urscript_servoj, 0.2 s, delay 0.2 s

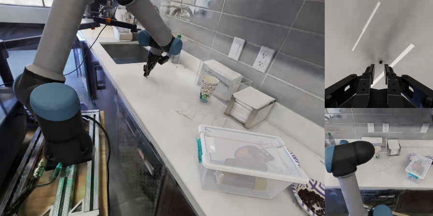R joints -153 -60 97 -124 -72 77, 445 466 31, -19 24 -95, -76 -64 -1, 20. Camera 87 -486 478, 39 73 -57, 91 -39 12
servoj([-2.6622, -1.0481, 1.6987, -2.1576, -1.2611, 1.3384])
rq_move(195)

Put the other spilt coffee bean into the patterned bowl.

servoj([-2.6621, -1.0370, 1.7060, -2.1687, -1.2611, 1.3386])
rq_move(196)
